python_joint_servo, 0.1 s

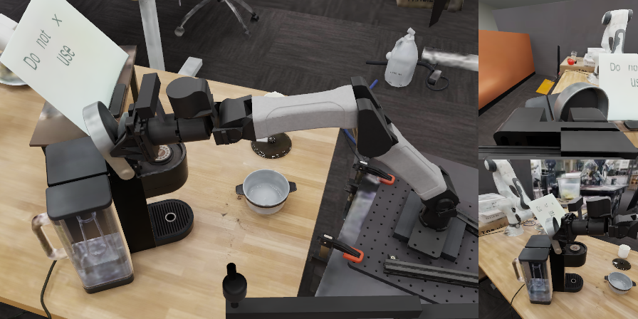R joints 29 135 126 -2 1 -1, 603 335 363, 87 46 -18, 47 -88 1, 7. Camera 79 785 1050, 33 -59 -74, -87 -48 0
arm.servo_j([0.514, 2.350, 2.206, -0.034, 0.024, -0.009])
arm.gripper.move(0.007)

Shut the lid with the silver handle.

arm.servo_j([0.508, 2.342, 2.191, -0.023, 0.017, -0.004])
arm.gripper.move(0.000)
